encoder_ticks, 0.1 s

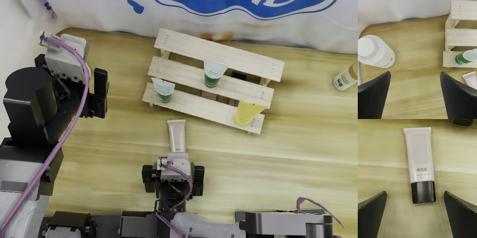R joints 86 99 44 -33 61 87, 148 15 24, 87 -4 -48, -4 -100 1, 80. L joints -6 57 54 -31 9 6, 301 175 223, 80 -25 -54, -29 -96 1, 70. Camera 80 6 905, 20 -1 -98, -3 -100 0
3028,3170,2546,1669,2744,3042,80,1982,2693,2664,1695,2155,2113,70

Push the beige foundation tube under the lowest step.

3030,3170,2546,1667,2745,3046,80,1982,2693,2664,1695,2155,2113,70
